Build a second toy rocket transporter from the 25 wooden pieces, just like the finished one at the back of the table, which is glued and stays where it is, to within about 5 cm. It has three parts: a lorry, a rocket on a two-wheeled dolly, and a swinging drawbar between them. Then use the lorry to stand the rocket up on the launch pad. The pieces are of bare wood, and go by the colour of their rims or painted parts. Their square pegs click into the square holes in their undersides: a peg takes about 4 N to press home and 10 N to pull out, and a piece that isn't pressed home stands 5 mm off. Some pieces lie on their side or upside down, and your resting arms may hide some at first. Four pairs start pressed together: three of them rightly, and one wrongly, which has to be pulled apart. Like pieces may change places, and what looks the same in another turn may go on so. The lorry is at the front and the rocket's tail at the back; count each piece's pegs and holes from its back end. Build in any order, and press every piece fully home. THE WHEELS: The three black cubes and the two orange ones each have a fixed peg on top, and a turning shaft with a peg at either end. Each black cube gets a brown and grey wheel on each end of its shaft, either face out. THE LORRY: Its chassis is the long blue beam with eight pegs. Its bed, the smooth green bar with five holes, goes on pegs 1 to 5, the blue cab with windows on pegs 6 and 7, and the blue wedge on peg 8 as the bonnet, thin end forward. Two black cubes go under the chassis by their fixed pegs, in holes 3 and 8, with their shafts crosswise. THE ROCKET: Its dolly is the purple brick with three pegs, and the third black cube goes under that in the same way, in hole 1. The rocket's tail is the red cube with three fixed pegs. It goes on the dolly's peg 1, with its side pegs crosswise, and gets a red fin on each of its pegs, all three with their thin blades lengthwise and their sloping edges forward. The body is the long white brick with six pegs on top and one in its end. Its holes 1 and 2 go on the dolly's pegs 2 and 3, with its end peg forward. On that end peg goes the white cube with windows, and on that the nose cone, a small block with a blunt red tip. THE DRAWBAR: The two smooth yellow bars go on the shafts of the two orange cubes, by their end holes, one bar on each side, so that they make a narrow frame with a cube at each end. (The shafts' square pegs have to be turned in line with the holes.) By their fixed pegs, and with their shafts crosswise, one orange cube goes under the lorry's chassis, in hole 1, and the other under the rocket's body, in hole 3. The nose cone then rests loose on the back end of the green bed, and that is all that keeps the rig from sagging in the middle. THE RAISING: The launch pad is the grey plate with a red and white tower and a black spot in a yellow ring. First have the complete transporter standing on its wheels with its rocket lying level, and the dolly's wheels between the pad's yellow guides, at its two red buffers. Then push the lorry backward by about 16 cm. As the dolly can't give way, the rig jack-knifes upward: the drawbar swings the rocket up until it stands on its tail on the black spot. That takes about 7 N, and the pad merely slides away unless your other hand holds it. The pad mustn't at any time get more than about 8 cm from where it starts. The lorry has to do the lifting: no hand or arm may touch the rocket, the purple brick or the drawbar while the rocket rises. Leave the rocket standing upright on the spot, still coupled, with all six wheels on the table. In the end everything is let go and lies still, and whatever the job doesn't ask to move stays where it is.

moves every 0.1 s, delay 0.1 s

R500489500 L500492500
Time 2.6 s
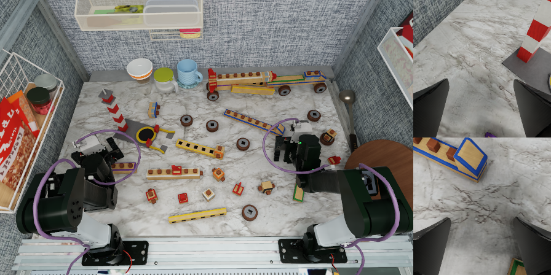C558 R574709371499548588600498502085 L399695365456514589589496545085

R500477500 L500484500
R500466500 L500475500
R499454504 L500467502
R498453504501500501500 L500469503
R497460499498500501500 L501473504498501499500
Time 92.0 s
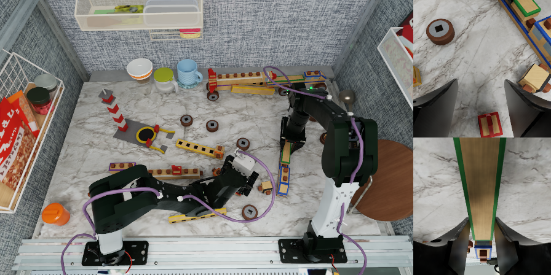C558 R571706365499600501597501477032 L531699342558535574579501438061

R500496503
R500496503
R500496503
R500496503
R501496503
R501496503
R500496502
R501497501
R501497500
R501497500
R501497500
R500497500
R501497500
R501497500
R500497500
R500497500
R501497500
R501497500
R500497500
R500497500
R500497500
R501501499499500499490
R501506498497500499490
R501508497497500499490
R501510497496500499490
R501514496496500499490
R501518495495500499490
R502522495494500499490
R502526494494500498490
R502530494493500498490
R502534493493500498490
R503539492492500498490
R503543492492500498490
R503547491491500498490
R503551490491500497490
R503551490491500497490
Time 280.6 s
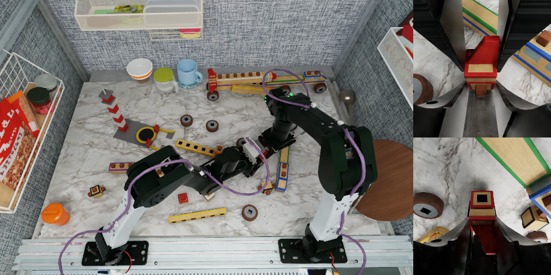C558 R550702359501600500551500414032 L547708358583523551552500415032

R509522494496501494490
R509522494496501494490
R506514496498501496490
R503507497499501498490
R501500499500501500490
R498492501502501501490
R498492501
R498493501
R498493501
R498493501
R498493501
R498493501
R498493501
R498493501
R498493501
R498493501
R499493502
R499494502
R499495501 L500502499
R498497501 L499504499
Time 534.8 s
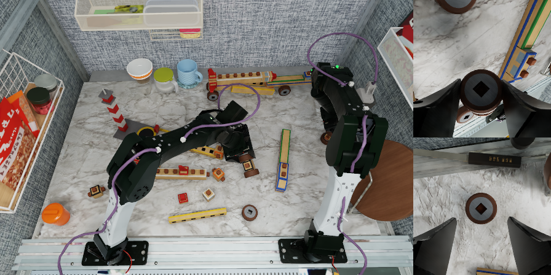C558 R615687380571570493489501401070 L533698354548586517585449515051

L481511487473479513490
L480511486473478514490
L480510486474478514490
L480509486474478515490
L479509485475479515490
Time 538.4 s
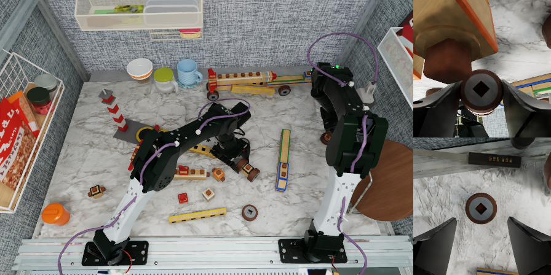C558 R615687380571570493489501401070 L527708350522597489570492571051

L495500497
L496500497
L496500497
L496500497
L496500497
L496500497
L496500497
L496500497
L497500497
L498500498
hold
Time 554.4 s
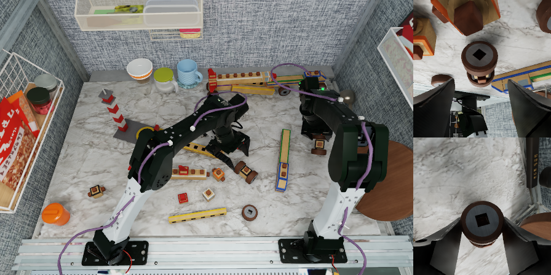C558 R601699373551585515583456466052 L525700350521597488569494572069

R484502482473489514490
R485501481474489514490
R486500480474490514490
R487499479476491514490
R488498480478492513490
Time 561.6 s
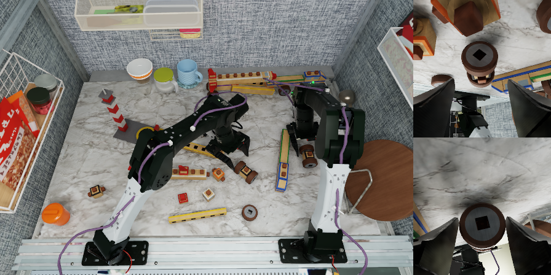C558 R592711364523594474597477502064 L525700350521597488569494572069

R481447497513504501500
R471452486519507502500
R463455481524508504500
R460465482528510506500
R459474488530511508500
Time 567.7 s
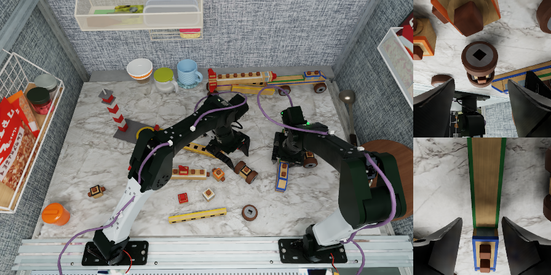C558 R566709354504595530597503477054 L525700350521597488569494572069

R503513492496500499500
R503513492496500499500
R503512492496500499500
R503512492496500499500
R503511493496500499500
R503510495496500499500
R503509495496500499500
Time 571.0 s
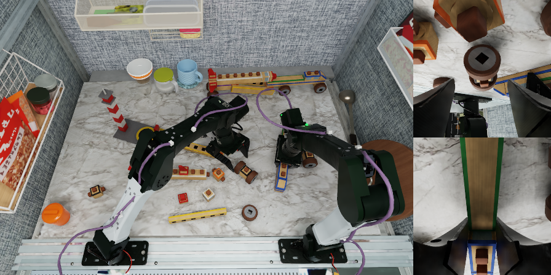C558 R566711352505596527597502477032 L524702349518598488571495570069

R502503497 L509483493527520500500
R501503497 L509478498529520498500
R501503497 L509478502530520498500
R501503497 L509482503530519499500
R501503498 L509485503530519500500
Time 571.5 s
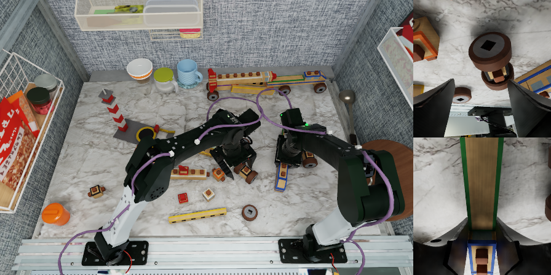C558 R566711352505596527597502477032 L526702342514599506586485549069

R501503497 L509486502530518501500
R501503497 L510484502531518500500
R501503497 L511482504531517499500
R501503497 L511480504532517499500
R500503497 L513478505532516499500
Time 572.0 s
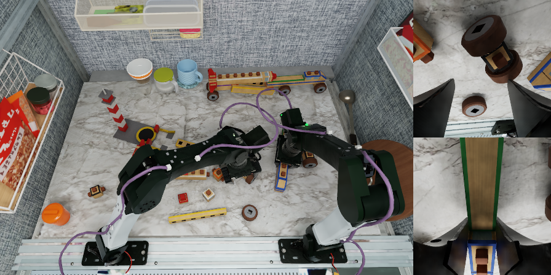C558 R566711352505596527597502477032 L528703337513595527595480523069

R501503497 L513478504533515499500
R501503497 L514478504533514499500
R500489498 L513478503534513499500
R498475499499501500490 L514476504534513498500
R491465502499508500490 L513474504534511498500
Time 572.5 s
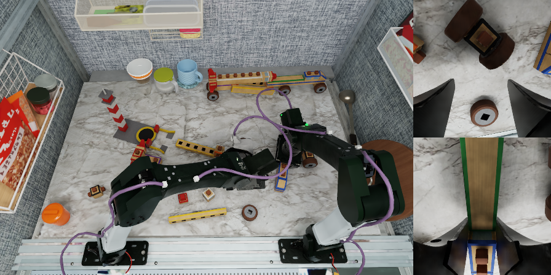C558 R566711352505596527597502477032 L531703332518585550598482496069

R484456507499515501490 L514472504534510497500
R477453515501521501490 L514471504534508496500
R474456517501525500490 L514471503533507496500
R477464514499528498490 L513470502532506496500
R480471509498529497490 L513469502531504496500
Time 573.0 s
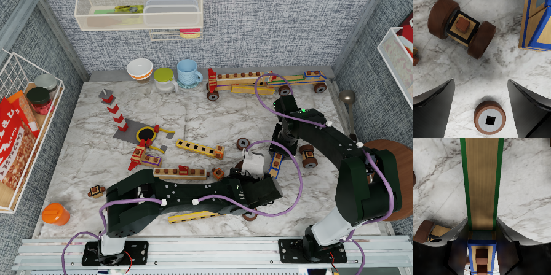C558 R559699356506597525592504462032 L533703327525568569596491475069

R484474507498527497490 L512468501530503495500
R487474507500525496490 L511467501529501495500
R488479507501522496490 L509469501527500494500
R488486506502520496490 L508471501525499494500
R492496502501514496490 L505474502521497495500
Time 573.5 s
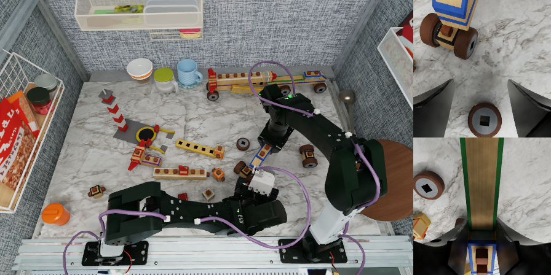C558 R551693360513597521579503438032 L537700323531549582593501464069

R496501501501510496490 L504477502518496495500
R499502502502506497490 L502481503515496495500
R501499503502504497490 L500488502513496497500
R502498503502502497490 L499494501512496498500
R503497502502502497490 L498498502510496498500
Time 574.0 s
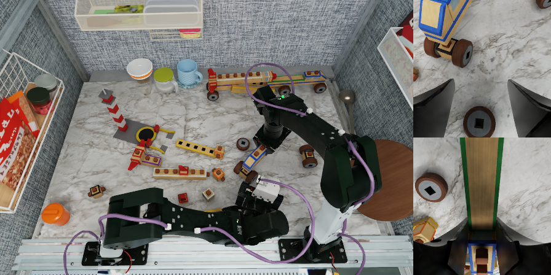C558 R548695359515597519573502431032 L540695322533535587593503463069

R503497502502501496490 L497503502509496498500
R503497502502501496490 L496505503507496498500
R503497502502501496490 L497505503506496498500
R503497502502501497490 L497502503505497498500
R503497502502501497490 L497499502505497498500
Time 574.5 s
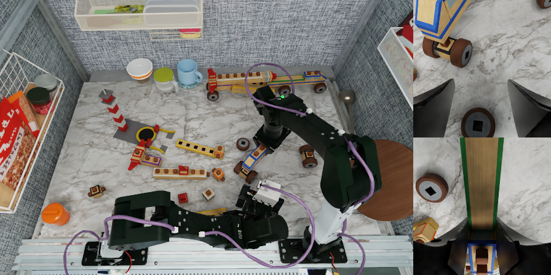C558 R548695359515597519572502431032 L540697322533532589593506464069

R503497502502501497490 L496497502505497498500
R503497502502501497490 L496496502504497497500
R503497502502501497490 L496497502504497498500
R503497502502501497490 L496497502504496498500
R503496502502501497490 L496497502504497498500
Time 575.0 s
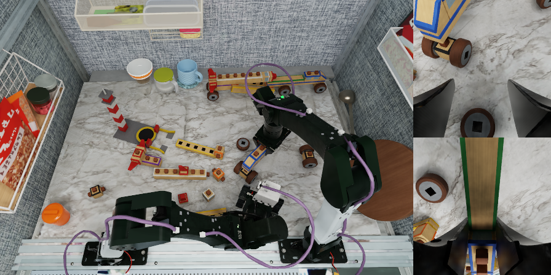C558 R548695359515597519572502431032 L540697322533531589593506464069

R503496502502501497490 L496497502504497498500
R503496502501500497490 L496497502504497498500
R502496502 L496497502504497498500
R502496501 L496497502504497498500
R502496501 L497497502504497498500
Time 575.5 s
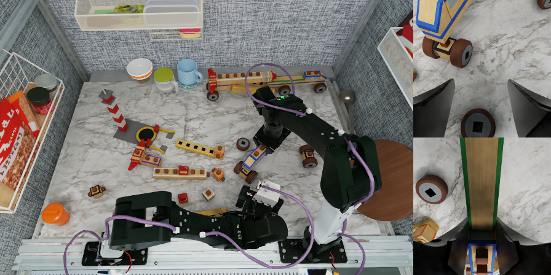C558 R548695359516597519572502431032 L540697322533530590593506464069

R502496501 L498497501503498498500
R502496501 L500498501
R502496502
R502496501
R501496501
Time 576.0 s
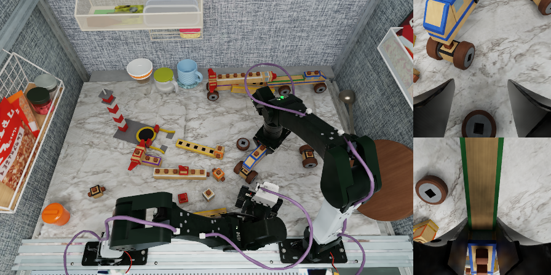C558 R548695360517597520572501431032 L540696322532527591594505466069

R501496501
R501496501
R501496501
R501496501
R500496501
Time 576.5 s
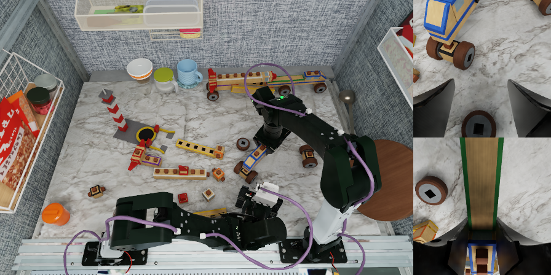C558 R549695360518596520572501431032 L539697322531527591594505466069

R500496501
R500496502
R499497502
R499497502
R499497503
R499497503
R499497503
R499497503
R499496503
R499497502
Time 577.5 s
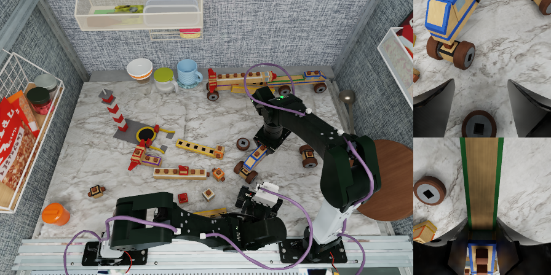C558 R549695359518596519572500431032 L539697322531527591594505466069

R500498501
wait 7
R498501500501500500490
R496504500502500500490
R496504500
R496507500
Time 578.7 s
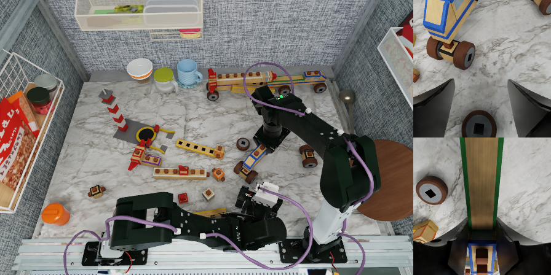C558 R548694360518596520573500431032 L539697322531527591594505466069

R498509500502500501490
R499510500
R500511499
R500508499
R500507499
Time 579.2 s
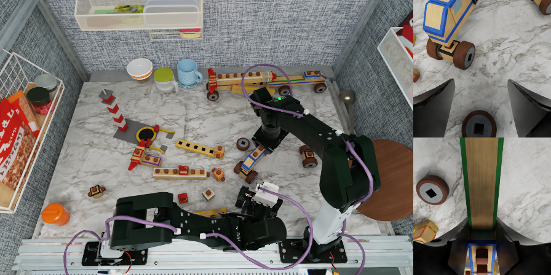C558 R548696360518596521573501432032 L539697322531527591594505466069

R500506499
R500505498
R500505498
R500505498
R500505498
R500505498
R500505498
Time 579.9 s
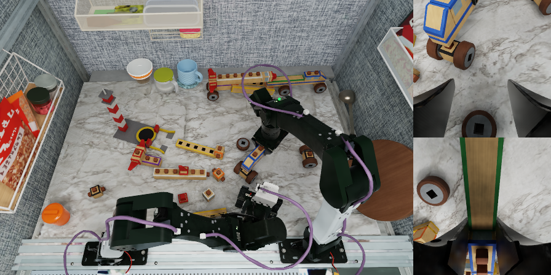C558 R547696360518596522573502432032 L539697322531527591594505466069

R500503498
hold
R499498501
R499498501
R499498501
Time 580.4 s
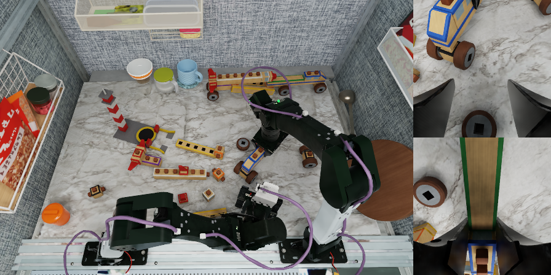C558 R548698360518596521573501432032 L539697322531527591594505466069

R500498500
R500498500
R500498500
R500497500
R500497500
R500497500
R500497500
R500497500
R500497500
R500498500
R500498500
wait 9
R499500499500501500490
hold
hold
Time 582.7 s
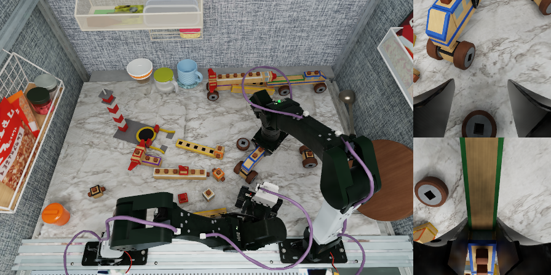C558 R548697360518596522573502431032 L539697322531527591594505466069

hold
hold
R500503499
R500505499498500499490
R501506499
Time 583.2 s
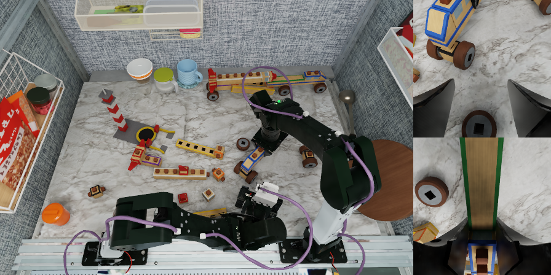C558 R547698359518596522572502431032 L539697322531527591594505466069

R500506500
R500506500
R500506500
R500505500
R500505501
R500505501
R500505501
R500505501
R500505501
R500505501
R500505501
R500504501
R500502500
hold
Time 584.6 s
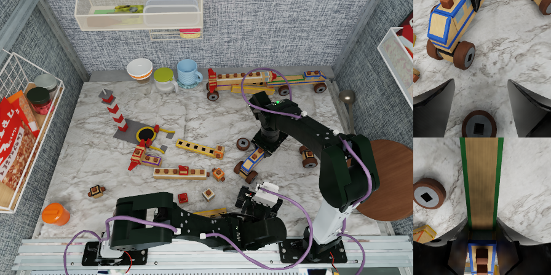C558 R548699359519596520572501430032 L539697322531527591594505466069

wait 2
R502504500500500498490
R504509500499500497490
R507514500499500496490
R509518499499500495490
R511521499499500493490
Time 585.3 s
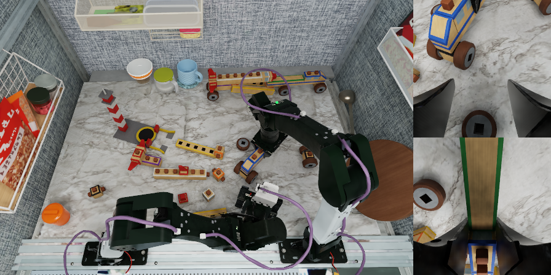C558 R548700359519596520572501431032 L539697322531527591594505466069

R513524499498500492490
R513520499498500492490
R512515498499500493490
R511510497499500493490
R511508497499500494490
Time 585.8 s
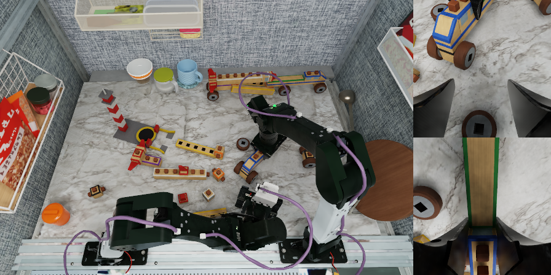C558 R548704360520596520572499430032 L539697322531527591594505466069

R507502497499500496490
R503495497500500499490
R499488497500499501490
R496482497501499504490
R496482497501499503490
R496482498501499504490
R495482499501499504490
R495482499501499504490
R495482499501499504490
R495482500502499504490
R495483500502499504490
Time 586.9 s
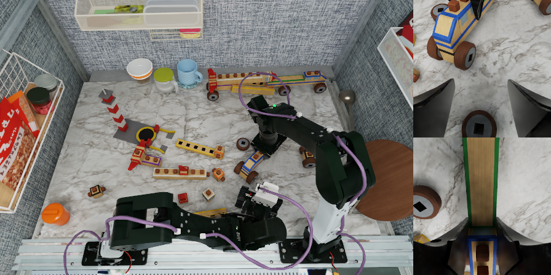C558 R548704359520596519572499430032 L539697322531527591594505466069

R496484501502499503490
R496487501502499503490
R496488502502499503490
R496488502502499503490
R496488502502499503490
R497488502502499502490
R497488502502499502490
R497488502502500502490
R497488503502500502490
R497488503502499502490
R497489503503499502490
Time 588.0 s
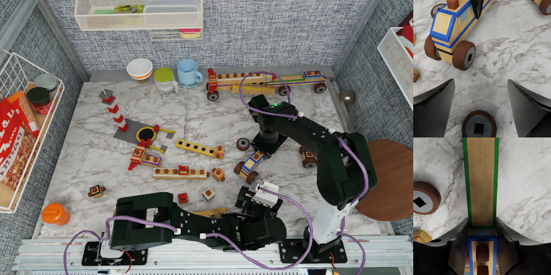C558 R548703359520596519572499430032 L539697322531527591594505466069

R497490502502499502490
R497490502502500502490
R497490502502499502490
R497490502502499502490
R497490502502499502490
R497490502502500502490
R497490502502500502490
R497490502502499502490
R497490502502499502490
R497491502502499502490
R497491502502500502490
R497491502502500502490
R498479501 L508500502498505500500
R499468500501500501490 L516500505497510499500
R503455501501504500490 L524499507496515498500
R507449500501508500490 L529499509496518497500
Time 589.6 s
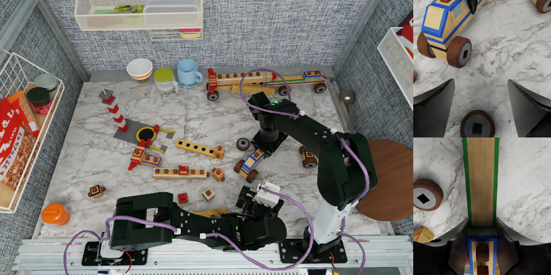C558 R547699359519596519572499430032 L541697322535528590593505463069

R516462497500516498490 L530499510498520497500
R525478493499522496490 L531500509499521496500
R531492492498527494490 L532501506501522496500
R536498494499529492490 L532501505503523496500
R535498497501530492490 L532499505505523495500
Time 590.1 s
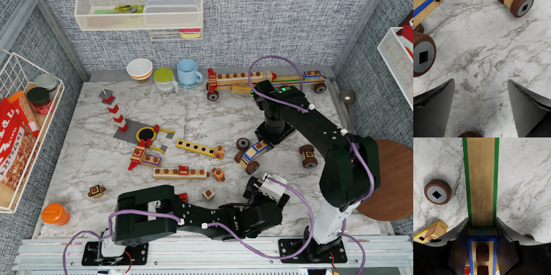C558 R550688359523596516559500419032 L549697326551529581584502446069

R535498499502530491490 L532496505506522494500
R535498499502530491490 L532493505508522493500
R536499498502530490490 L532492505509522492500
R537499498502530490490 L531489505511521491500
R537499498502530489490 L530488504512520491500
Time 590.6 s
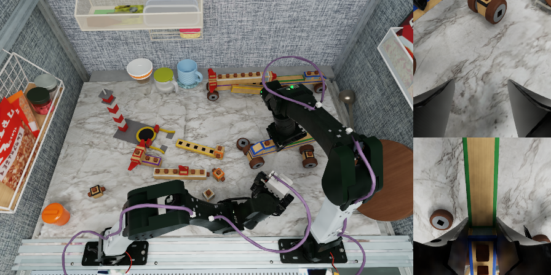C558 R560688359533594509530499405032 L558699328568523570571503430069

R535505498502526489490 L529485503512519491500
R533511498501522490490 L528482503512518490500
R525512498500515492490 L524479502510514490500
R521518496498510493490 L523475503510512489500
R517522496496506494490 L523473503510511489500
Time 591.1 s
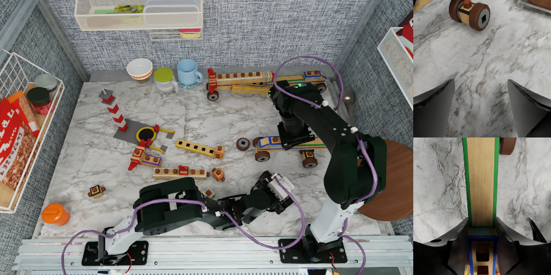C558 R568688360540591505505503400032 L563703330579516560559509420069

R515522496496503495490 L522473503509510489500
R514518498497503495490 L520476504508510490500
R513513498497502495490 L519479504509510490500
R512510497497502495490 L517482504507508491500
R512510496497502495490 L516485503506507491500
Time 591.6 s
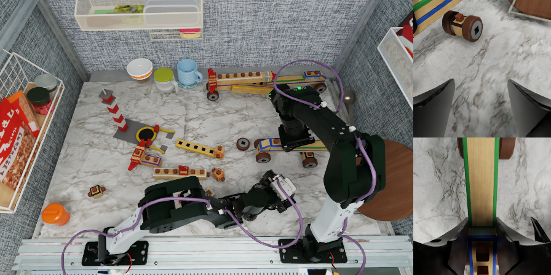C558 R569691360541591503503502400032 L566702330583509554553513416069

R512510496497502496490 L513487502505506492500
R512510496497502496490 L513486502505505492500
R512510496496502496490 L512484502504504492500
R511509495496502496490 L511481503504504492500
R511509495496502496490 L511479503503504492500
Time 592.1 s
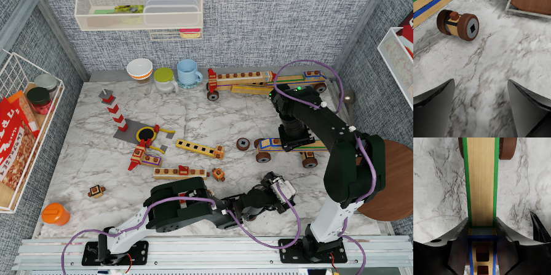C558 R569691360541591504502503400032 L567705330585508552551514415069

R511509495496502496490 L510479503503504492500
R511509495496502496490 L510480503503504493500
R511509495496502496490 L510480503503503493500
R511509495496502495490 L510480503503503493500
R510509495496501496490 L510480503503503493500
R508507495497501496490 L510480503503503493500
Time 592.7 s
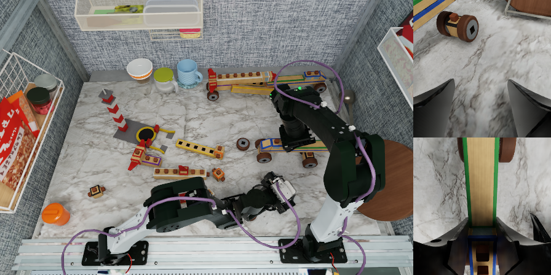C558 R570692360543590502502502400032 L568704330585507552551514415069

R506504496498501498490 L510480503503503493500
R505503497 L510480503503503493500
R505503497 L508482503502503494500
R504503497 L505489502502502496500
R504503497 L502497501
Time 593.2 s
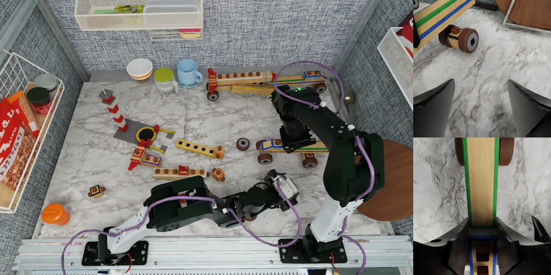C558 R571693360543590501501501400032 L570700331586502551550513415069

R504503497
R504503497 L501501499
R504503497
R504503497
R503502498
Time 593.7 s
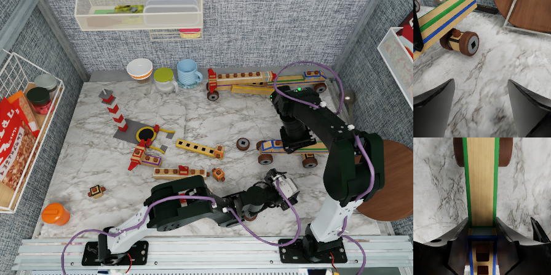C558 R572693359544590501501500400032 L570699331586500551550513414069

hold
hold
hold
hold
hold
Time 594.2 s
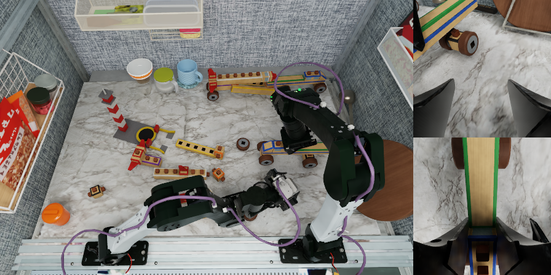C558 R572693359544590500501500400032 L570699331587501550549513414069

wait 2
R501503500
R503506500
R503507500501500500490
R503507501
R502506503
R500504504
R500503504
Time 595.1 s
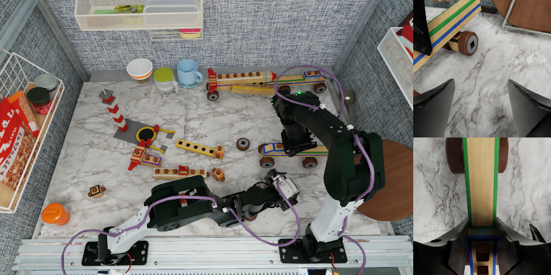C558 R573696358545589499500499400032 L570699331587501550549513414069

R500502503
R500500503
R500499503
R500499502
R500499502
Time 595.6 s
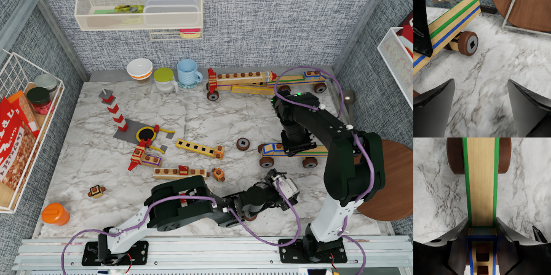C558 R573697359545589500500500400032 L570699331587501550549513414069

R500499502
hold
hold
hold
hold
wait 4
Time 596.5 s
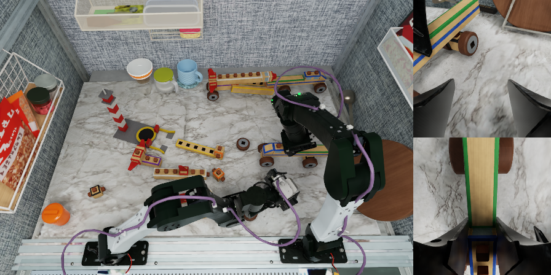C558 R573697359545589501500501400032 L570699331587501550549513414069

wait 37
R500502500
R500504500499500500490
R500505500498500500490
R500506500
R500506500
R500506500
R500506500
R500506500
R500506500
R499506500
R499506499
R499505499
R499504499
R499504499
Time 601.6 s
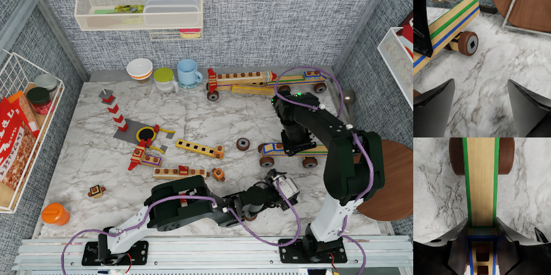C558 R573698359545589500500500400032 L570699331587500550549513414069

R499504499
R499504499
R499504499
R499504499
R499503499
R499503499
hold
R499498499
